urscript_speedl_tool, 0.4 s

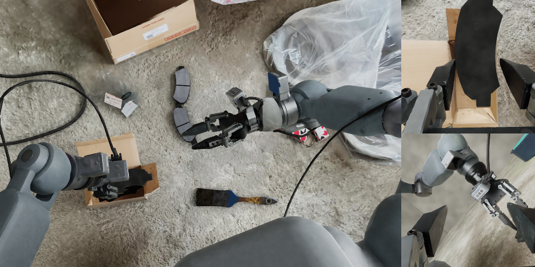R -22 1154 241, -92 -17 -35, -36 74 57, 66. L -183 1286 174, 37 93 6, 15 0 -99, 47. Camera 1445, 0 98 22, 100 0 0

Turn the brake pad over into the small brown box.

speedl(in_tool([0.000, 0.000, 0.000, 0.00, 0.00, 0.00]), a=5) # right
rq_move(84) # right
speedl(in_tool([-0.078, -0.007, 0.061, 0.00, -0.10, 0.03]), a=5) # left
rq_move(250) # left
